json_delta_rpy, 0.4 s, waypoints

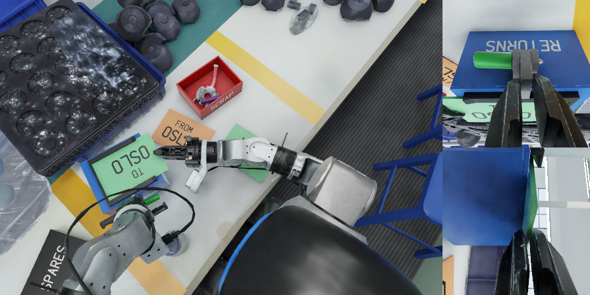R 320 -56 93, 81 59 1, -3 1 100, 3. L 284 57 98, 40 -18 -90, 41 91 0, 8. Camera 102 10 690, 18 -25 -95, -82 -57 0

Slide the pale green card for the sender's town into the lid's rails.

{"right": {"position": {"x": 0.3, "y": 0.9, "z": 0.0}, "rotation": {"roll": 0.5, "pitch": 0.0, "yaw": 0.0}, "grip": 0.21}, "left": {"position": {"x": -1.9, "y": -1.7, "z": -0.8}, "rotation": {"roll": 0.1, "pitch": 0.8, "yaw": -1.0}, "grip": 0.00}}
